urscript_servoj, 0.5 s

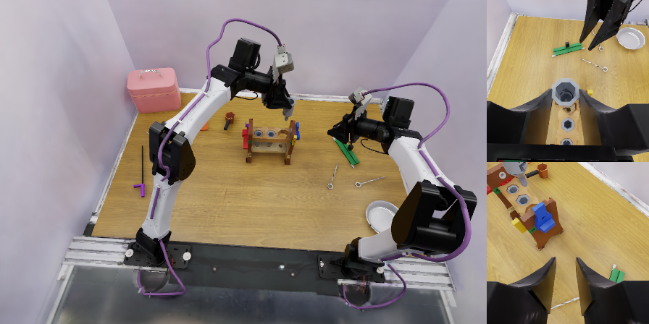R joints -9 85 64 -17 -52 -31, 395 -241 204, 60 70 -38, 76 -65 0, 29. L joints -29 127 132 -34 53 23, 433 -79 283, 7 -95 -31, -100 -8 1, 36. Camera -171 36 843, 54 2 -84, 6 -100 2
servoj([-0.1560, 1.4768, 1.1222, -0.3009, -0.8999, -0.5484]) # right
rq_move(169) # right
servoj([-0.5072, 2.2100, 2.2953, -0.5904, 0.9180, 0.4009]) # left
rq_move(148) # left

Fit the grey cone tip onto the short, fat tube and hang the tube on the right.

rq_move(166) # right
servoj([-0.5159, 2.2000, 2.1386, -0.5262, 0.9414, 0.4973]) # left
rq_move(255) # left
